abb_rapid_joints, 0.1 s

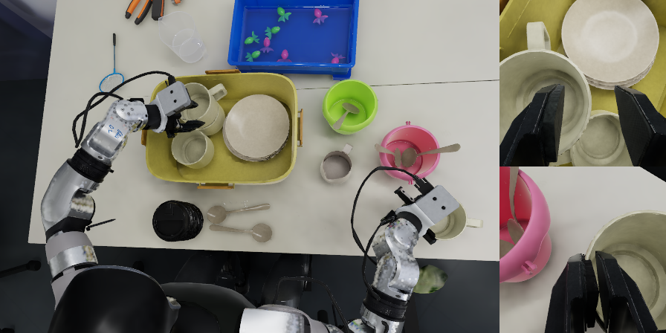R joints 8 -42 -32 -11 75 43 -45, 206 -422 93, 49 -56 -67, -74 -67 1, 10. L joints -82 46 -61 23 -44 41 -45, 381 50 161, 25 -58 -78, -92 -40 0, 36. Camera 149 -200 874, 16 18 -97, 1 -98 -18
T_ROB_R: MoveAbsJ [7.8,-41.6,-32.5,-10.6,74.8,43.2,-44.9], vmax, fine, tool0;
T_ROB_R: g_MoveTo 10.3;
T_ROB_L: MoveAbsJ [-82.3,45.6,-61.1,23.0,-44.2,41.2,-44.9], vmax, fine, tool0;
T_ROB_L: g_MoveTo 36.5;

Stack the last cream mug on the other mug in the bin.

T_ROB_R: MoveAbsJ [9.6,-47.2,-35.4,-16.2,80.0,48.8,-46.4], vmax, fine, tool0;
T_ROB_R: g_MoveTo 0.0;
T_ROB_L: MoveAbsJ [-76.2,56.4,-57.1,10.9,-48.7,37.8,-45.5], vmax, fine, tool0;
T_ROB_L: g_MoveTo 77.0;
